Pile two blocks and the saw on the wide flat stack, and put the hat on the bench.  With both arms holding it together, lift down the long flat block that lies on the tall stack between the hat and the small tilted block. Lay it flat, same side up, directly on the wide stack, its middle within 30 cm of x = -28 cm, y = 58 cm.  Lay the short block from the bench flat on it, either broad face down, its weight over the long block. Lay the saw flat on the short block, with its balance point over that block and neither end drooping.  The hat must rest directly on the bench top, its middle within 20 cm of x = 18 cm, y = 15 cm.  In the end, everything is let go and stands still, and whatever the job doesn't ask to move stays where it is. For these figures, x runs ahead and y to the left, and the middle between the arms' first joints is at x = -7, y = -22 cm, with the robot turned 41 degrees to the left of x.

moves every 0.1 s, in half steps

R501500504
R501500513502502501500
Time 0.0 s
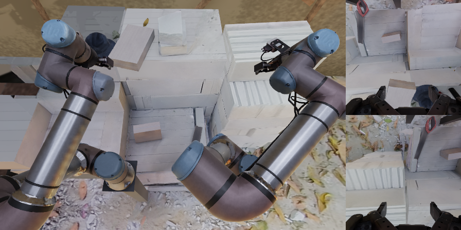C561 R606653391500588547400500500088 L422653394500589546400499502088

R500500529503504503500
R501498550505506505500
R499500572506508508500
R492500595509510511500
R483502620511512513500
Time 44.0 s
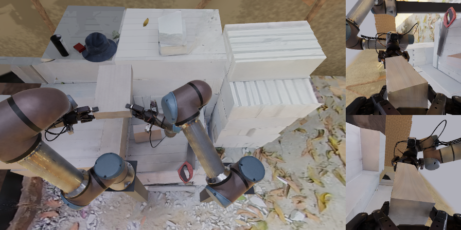C561 R438722385406490533505401486078 L404724379591521537475597506080

R491536481498488499490 L495534467500488500490
R491536479498488499490 L495536465500488500490
R491538479498488499490 L495536465500488500490
R491538479500488500490 L495536465500488500490
R491538479500488500490 L493536465500488500490
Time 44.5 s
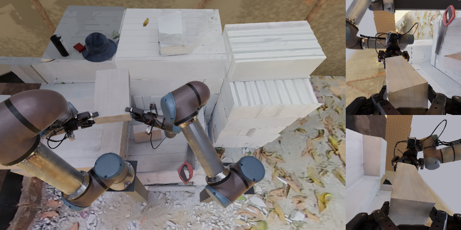C561 R437728382404491527506401487078 L403729373588521543475597504080

R491538479500488500490 L493538465500488500490
R489538478500488500490 L493538465500488500490
R489538480498488499490 L495538465500488500490
R489538480498488499490 L495538465500488500490
R491538481498488499490 L495538465500488500490
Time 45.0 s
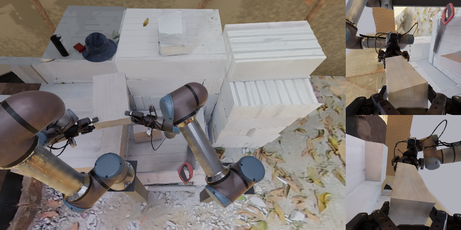C561 R435733379403491520507401487078 L402734368585521548475597503080

R491538481500488500490 L495538465500488500490
R491538479500488500490 L495538465500488500490
R491538481500488500490 L495536465500490500490
R491538481500488500490 L495536465500490500490
R489538480500488500490 L495536467500490500490
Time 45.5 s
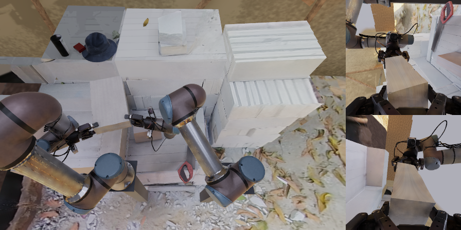C561 R434738376401491514508401488078 L401740363582521553474597501080

R489538480498488499490 L495538465500488500490
R489540480498488499490 L495538465500488500490
R489540480498488499490 L495538465500488500490
R489540480498488499490 L495538465500488500490
R489540480498488499490 L495538465500488500490
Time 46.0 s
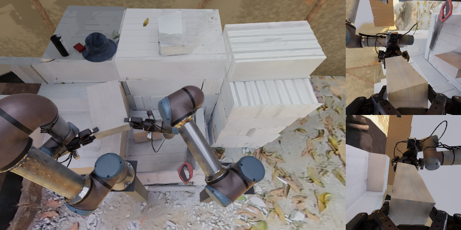C561 R432743373401491508508401488079 L401745358579521558475597500080

R490536483498490499490 L494536469500488500490
R488538482498490499490 L494536469500488500490
R488538482500490500490 L494536469500488500490
R488540482500490500490 L494538469500488500490
R488540482500488500490 L495538467500488500490
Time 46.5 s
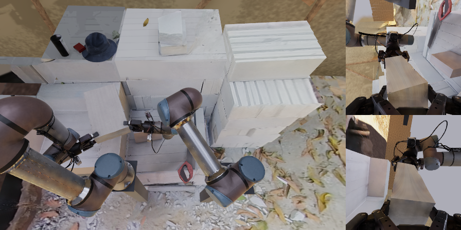C561 R430748370400491502509401489079 L400750353575521563475597498080

R489540480500488500490 L495540467500488500490
R489540480500488500490 L495540467500488500490
R489540480498488499490 L495540467500488500490
R488536482498490499490 L495534472500490500490
R488538484498490499490 L495536472500490500490
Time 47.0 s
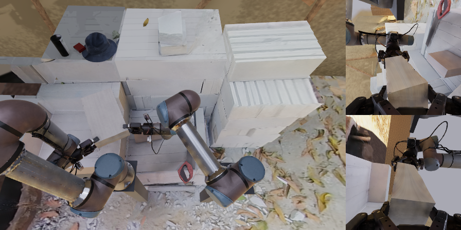C561 R429754367401491496510401489079 L399755348571521568475597496080

R488538484498490499490 L495536474500490500490
R488542484498490499490 L495540472500490500490
R488544482498490499490 L493542471500490500490
R488544482498490499490 L493542471500490500490
R486544482498490499490 L493542471500490500490
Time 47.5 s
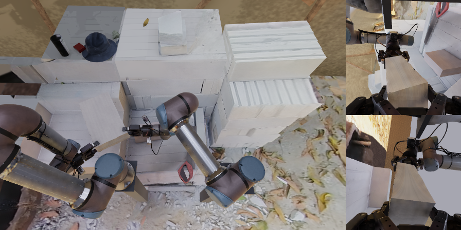C561 R427758365401490491510401490079 L398760345568521571476597495080

R486544482498490499490 L493542471500490500490
R488540484498492499490 L494538476500492500490
R487542486498492499490 L494540476500492500490
R489542487499492498490 L494540478500492500490
R490544485499492498490 L494542476500492500490
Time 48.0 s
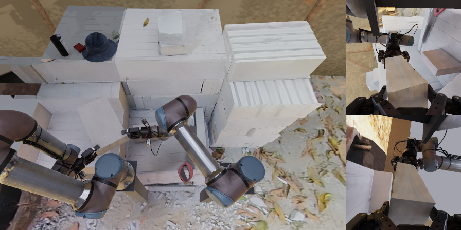C561 R425764362401490486511401490079 L397766340564521574476597494080

R488546484499492498490 L494544476500492500490
R488548484499492498490 L494546476500492500490
R488548484498494499490 L494546476500492500490
R488548484498494499490 L494546476500494500490
R489544487498494499490 L494542478500494500490
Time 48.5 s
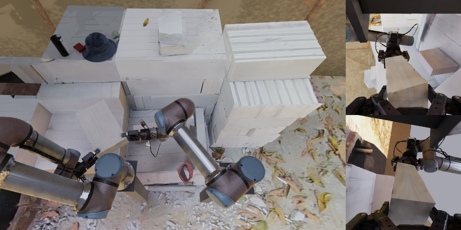C561 R423771359402491482511401491079 L397773337561520577477597493080

R489544487499494498490 L494542478
R489544487499494498490 L495544480500494500490
R489546487499494498490 L493546479
R489548487 L493546479500494500490
R490550485499494498490 L493548479
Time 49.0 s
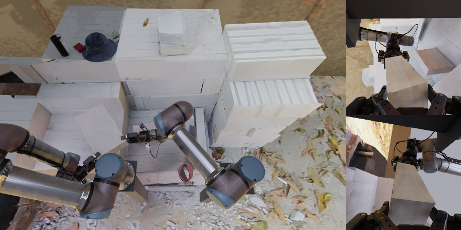C561 R422777357403491479511401491079 L396779334559520578477597492080

R490550485 L493548479500494500490
R490550485 L493548479
R489546487499496498490 L495546480500494500490
R489546487 L495546480
R489548487499496498490 L495546480
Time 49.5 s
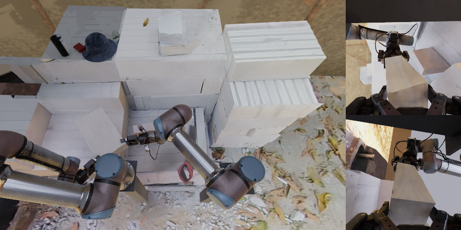C561 R420782355403492477510401491079 L395785331557520580478597491081

R489548487499496498490 L495546480500496500490
R489550487498494499490 L495548480
R489550487 L495548480500496500490
R489550487 L495550480500496500490
R491550487499496498490 L495550482501494498490
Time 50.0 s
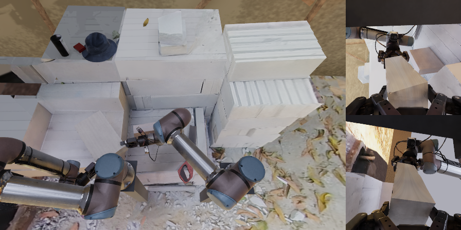C561 R418790353404492474511401492079 L394792328555520581478597491081

R491548487 L495546482
R491548487499496498490 L495546482
R491548487 L495546482500496500490
R491550487499496498490 L495548482
R491550487 L495548482500496500490
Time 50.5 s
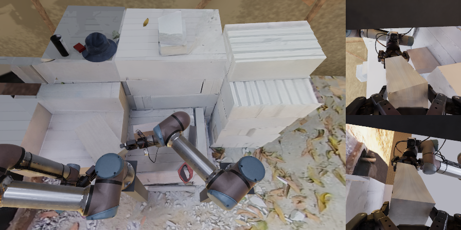C561 R417795351404492472510401492079 L393798326553520582479597490081

R491552487499496498490 L495550482
R491552487 L495550482500496500490
R491552487499496498490 L495550482500496500490
R491548489 L494548484500496500490
R494550492 L496548486
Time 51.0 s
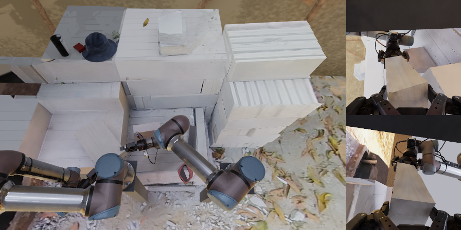C561 R415803349405493470510401492079 L392805323552520583480597490081

R495550495 L496550491
R497552497 L498550493
R499552498 L499550496
R498550499 L499548496
R500546500 L501544498502498501490
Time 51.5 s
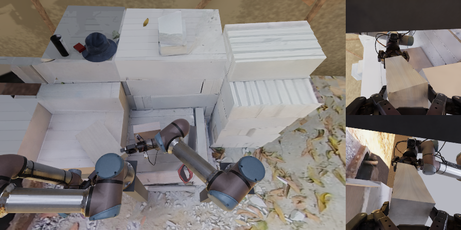C561 R415810348405493469510401492079 L392812322551519584480597490081

R500540500 L501538498
R500536500 L501534498
R499532502 L501528498
R499528502499500498490 L501526498
R499528502 L500524500
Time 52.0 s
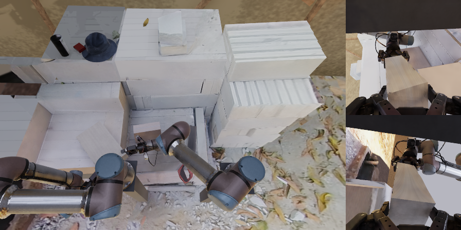C561 R415814347405493469510401492079 L392817322550519584480597490081

R501526502 L500524500498500499490
R501526502 L502524501
R501522502 L502520501
R501520502496500499490 L502518501
R501520502 L502518499
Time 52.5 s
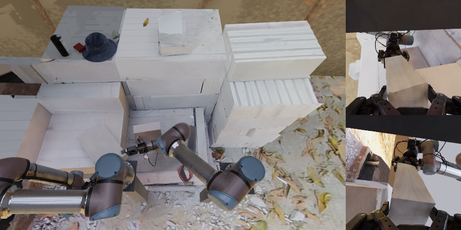C561 R415817347405494469509401492079 L391819322550519584480597490081

R501518502 L502516499
R501518502 L502516499
R501516502 L502516499
R501516502 L502514499
R501516502 L502514501
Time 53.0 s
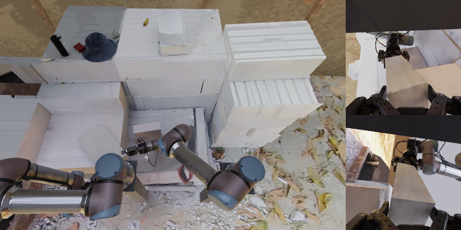C561 R415819348405493469510401493079 L392821322551519584480597489081

R501514502 L502514501
R501516502 L502512501
R501516502 L500512500
R502516501 L500512500
R502514501 L500512500499500498490
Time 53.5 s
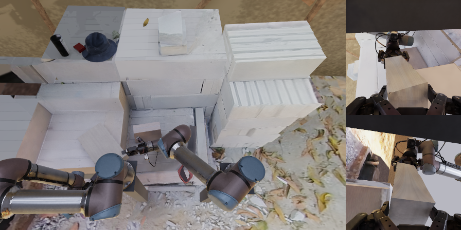C561 R415820348405493469510401492079 L392823322551520584480597489080

R502514501 L500512500
R502514501497500497490 L500512500
R502516501 L502512501
R500516500 L502512501
R500516500 L502512501
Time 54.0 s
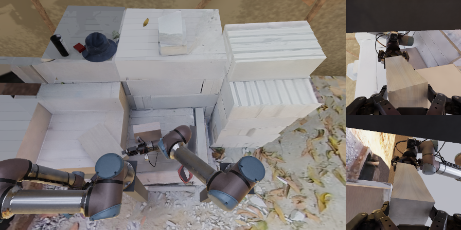C561 R415821348405493469510401492078 L392824322551520584480597489080

R500514500 L502510501
R500512500 L502508501
R502510501 L502506501
R502508501 L502504501
R502508501 L502504501
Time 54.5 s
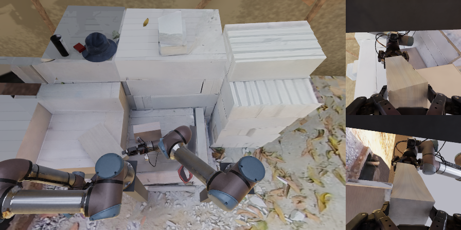C561 R415822348405493469509401493078 L392825322551520584481597489080

R502506499
R501506498
R501506498
R501506498
R501506498
R501504498
R501504498
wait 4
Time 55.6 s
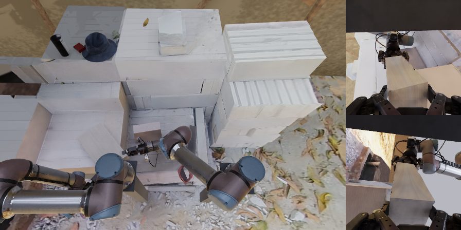C561 R415822348405494469509401494077 L392825322551520584481597489079

R501500498501500498514 L500498500500500500514
R501500498501500498511 L500498500500500500508
R501500498501500498511 L500498500500500500508
R501500498500500500511 L500498500500500500508
R501500498500500500511 L500498500500500500508
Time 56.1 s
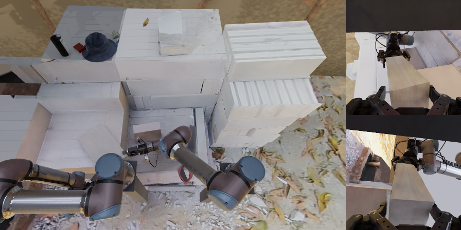C561 R415823348405494469508401494088 L392825322551520584481598489088

hold
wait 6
R505498504 L495500488
R511498505 L489498478
R517498507 L484498469
R521498508 L477496463
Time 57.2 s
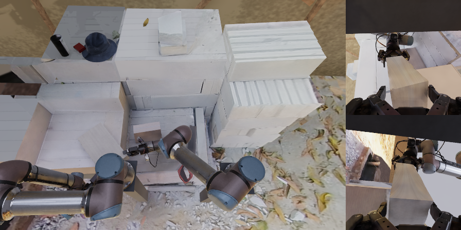C561 R416823348405494469508401494087 L391825320551520584481597489087

R523500508 L476496460
R523500508 L476496460
R526500509 L475494462
R530500511 L475490462501504502500
R532500511 L473488461501506504500
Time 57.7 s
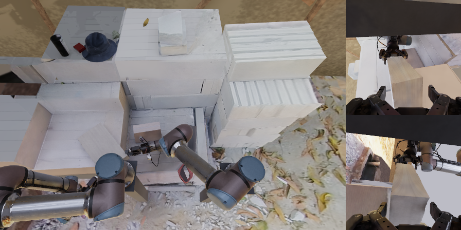C561 R420823349405494469508401494087 L387824314551520584480597489087

R536500512 L473486461500506506500
R538500513501500498500 L473484461500508506500
R538500513 L473484461500508506500
R533498509 L478486467500506506500
R531498507502500492500 L482478476501512511500
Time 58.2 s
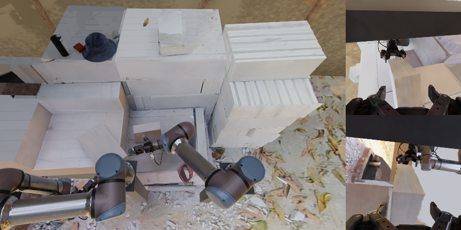C561 R425823351405495469507400494087 L383821309554521582477597490087

R530500504503500488500 L485470487502516515500
R530500504505500483500 L488462497503522519500
R528500504505500483500 L491462502505522520500
R525500501505500481500 L493460504505524520500
R521500500506500479500 L495458505504526522500
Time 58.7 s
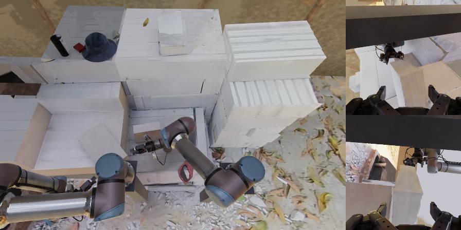C561 R429823352405503470499400491087 L381816308559525576467594494087

R519500497506500479500 L494456507504528522500
R515500498508500479500 L495458505504526522500
R515500498508500479500 L494458507504526522500
R516500496508500479500 L494456507504526522500
R516500496506500477500 L492456506504528524500
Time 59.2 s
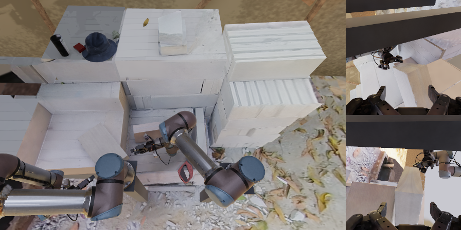C561 R431823351406515470489401488087 L380810308566531568456590501087

R516500496506500479500 L495458505502526521500
R516500496506500479500 L494458507504526522500
R516500496506498479500 L494458507504526524500
R516500496506498477500 L493456509504528524500
R516500496506498479500 L493462509504526522500
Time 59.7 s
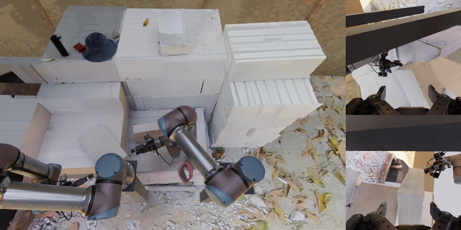C561 R433823351408526470478404484087 L379804309571538560447584510087

R516500496508500477500 L494464515504528524500
R516500494508500477500 L494468521504528524500
R516500494509500475500 L494470528505530526500
R518500495509500475500 L495478534505530526500
R518500495507500475500 L495484540505530526500
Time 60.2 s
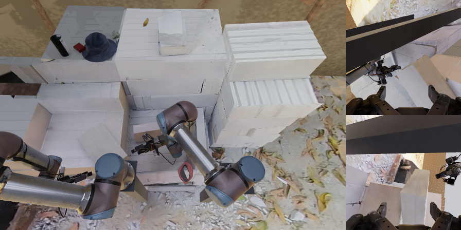C561 R435823351411537472467407481087 L379799312573545551439577519087

R516502494506500477500 L496490543504530524500
R516502494506500479500 L498494545504528524500
R514502494506498479500 L498498545504526522500
R514500494505498481500 L499500548502524521500
R514500494505498481500 L499502548503524519500
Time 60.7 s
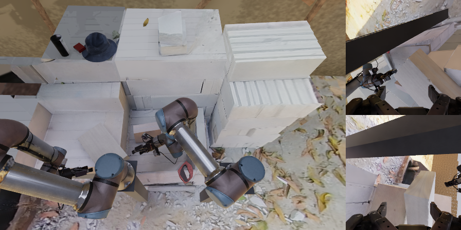C561 R438823350417549473456413477087 L378798319574554540433568530087

R516500494505500481500 L499504548503524519500
R514500496507500483500 L500504544503520518500
R516502494507500483500 L500504544503520518500
R519504493505500483500 L500504544503520518500
R521504493505500483500 L500504546503522519500
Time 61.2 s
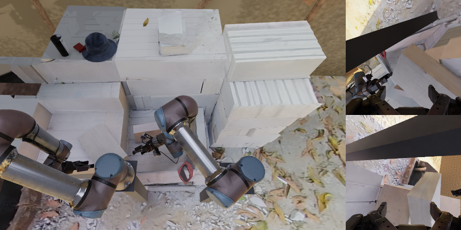C561 R440823349422557475448418475087 L378799326572561533431561539087

R523506492505500483500 L499506548503522519500
R521506493504500485500 L498504543501520517500
R525508492505500483500 L498506543503520518500
R529508492505500483500 L498504545503520518500
R532510490505502483500 L500506546503522518500
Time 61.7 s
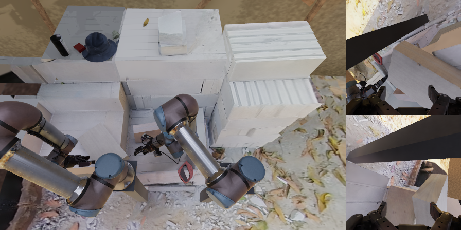C561 R444824349427564477441424473087 L378799333569567526430554548087

R534512489505502483500 L499506548503522519500
R532512490504502485500 L498504543501520517500
R536512489502502484500 L498504543501520517500
R538514490502502484500 L498504543501520517500
R543516489503502482500 L498504543503520518500
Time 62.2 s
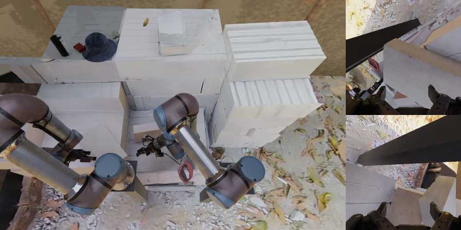C561 R449826347432571479435429472087 L377800339565573520431547556087

R545518488503502482500 L500506546503520518500
R545518488503502482500 L500506544503520518500
R545518488502502484495 L500506544503520518500
R545518488504502485495 L502504544503520518500
R545518488504502487495 L504504545503520518500
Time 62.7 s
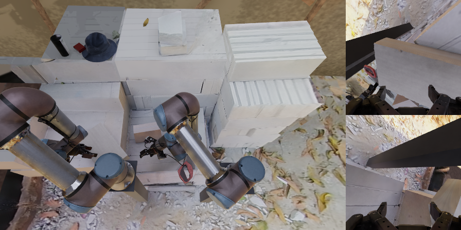C561 R456829346439577481428436472086 L377801346560579515433539564087

R547518488504502487490 L504504547501520517500
R547518488504502487500 L506504547501520517500
R538514492501502488500 L504504537503516513500
R536514491501502488500 L508504538503516513500
R535514493501502490500 L513504537503516513500
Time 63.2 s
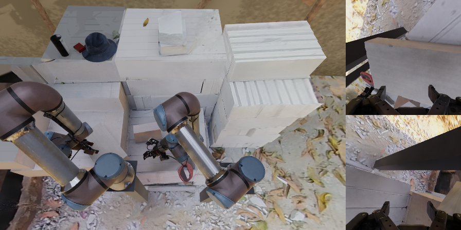C561 R462831344444581483424441472077 L378801352555583510437533570087

R536516491501502488500 L516504540503516513500
R538516490501502488500 L518506540502516515500
R540516490503502488500 L519506543502516515500
R540516490503504488500 L521506543502516515500
R531512492503502490500 L518504534501514511500
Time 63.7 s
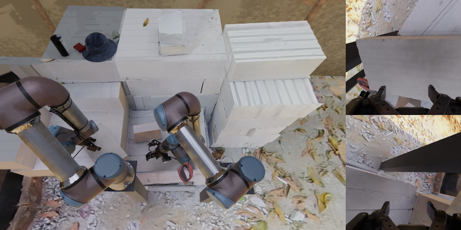C561 R467833343448584485420446472077 L381802358549587507441528576087

R529514492500502492500 L520504533501512511500
R529514492500502492500 L522504531502512509500
R530514490500502492500 L526504534501512511500
R532516490501502490500 L528504535501512511500
R534516491501502490500 L529504537501512511500
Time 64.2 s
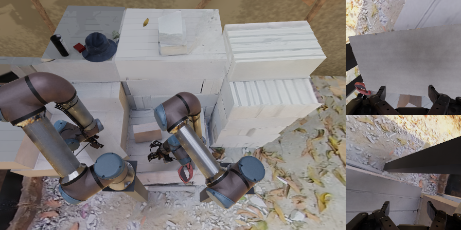C561 R471835342452587486418450473077 L384803364545589505444524580087

R534516491501502490500 L531506538501512511500
R534516491501502490500 L532506536501512511500
R532514490501502490500 L530506533501512511500
R532514490501502490500 L532506534502512509500
R532514490503502490500 L533506532502512509500
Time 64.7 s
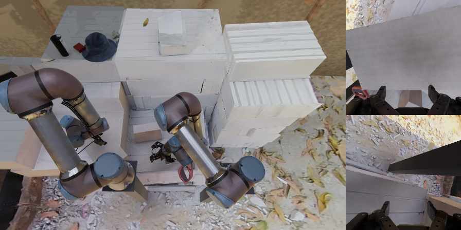C561 R476837341456589487415454473077 L388803369540592503448520583087

R532514490503502490500 L535506532500510508500
R532514490501502490500 L537506531500510508500
R532514488500502492500 L537506531500510508500
R532514488500502492500 L537506531502510509500
R532516488500502492500 L537506531502510509500
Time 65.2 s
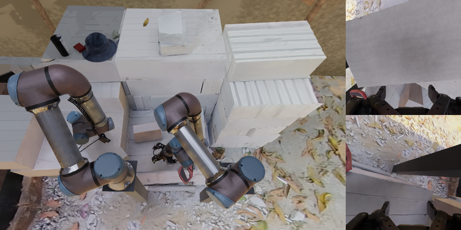C561 R479838340460591488413458474077 L393804374536593501451518586087

R532516490501502490500 L537506531502510509500
R525512490500502492500 L528506525500508506500
R525512490500502492500 L528504525500508506500
R525512490500502492500 L530506525500508506500
R528512489500502492500 L532506528500508506500
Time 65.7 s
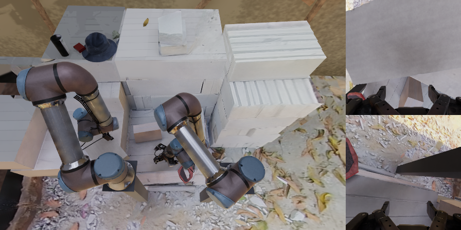C561 R484840340464593490411462474077 L398804379532595501455515588087

R530514490500502492500 L536506529500508508500
R532514488503502490500 L536506529500508508500
R532514488503502490500 L537506531500510508500
R532514488503502490500 L537506531500510508500
R532514488501502490500 L537506531502510509500
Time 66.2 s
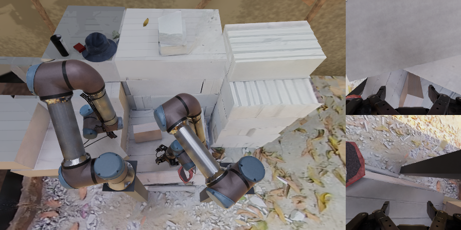C561 R488842339467594491409466475077 L403805382529596499458513590087

R525512490500500492500 L528504525500508506500
R525512490500500492500 L528504525500508506500
R525512490500500492500 L528504525500508506500
R528512489500500492500 L532504528502508507500
R530514488500502492500 L535506531502508507500
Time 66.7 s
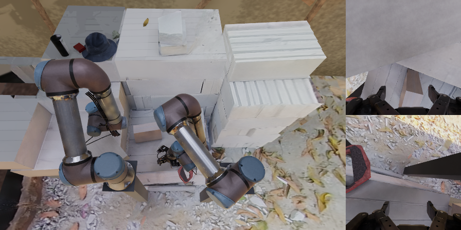C561 R492843338472596492408471475077 L408805387525597499462511592087

R530514488500502492500 L536506533502508509500
R532514488500502492500 L536506533502510509500
R532514488501502490500 L536506533502510509500
R532514490501502490500 L536506533500510508500
R525512492500502492500 L528504526500508506500
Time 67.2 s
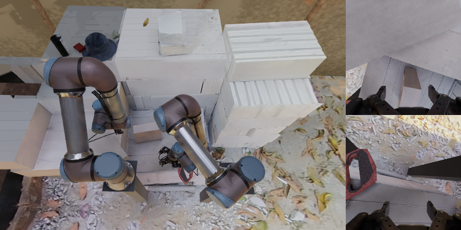C561 R496845337476597493406475476077 L414806392520598499466508594087

R525512490500502492494 L528506525500506506500
R525512490500502492494 L529506523500506506500
R528512489500502492494 L532508526500508506500
R530512488500502492490 L536508527500508506500
R532514488500502492500 L538508529500510506500
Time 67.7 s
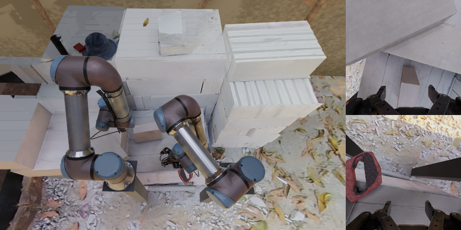C561 R499847336479598494405478477071 L418806395518598498469507595087

R532514488501502490500 L539510530500510508500
R532514488501502490500 L539510530500510508500
R532514490501502490500 L539510530502508509500
R525510490502500492500 L529508523500506506500
R525510490502500492500 L530510519500506506500
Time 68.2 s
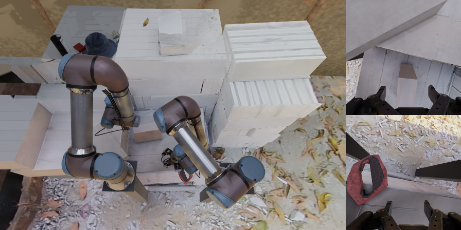C561 R504849335484599495404483478067 L424807400513599498474505596087

R525510490502500492500 L533512517501506504500
R528512489500502492500 L535516516501506504500
R530514488500502492500 L539518515501506504500
R532514488500502492500 L541518516500506506500
R532514488500502492500 L543520516500506506500
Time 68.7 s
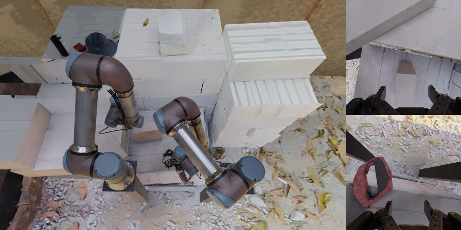C561 R507850334488599496403487478067 L429809403511599498477504597087

R532514488501502490500 L543520518500506506500
R534514491501502490500 L543520518500506506500
R532514490501502490500 L544522514501506504500
R532514488501502490500 L542524512501504504500
R532514488501502490500 L543526508
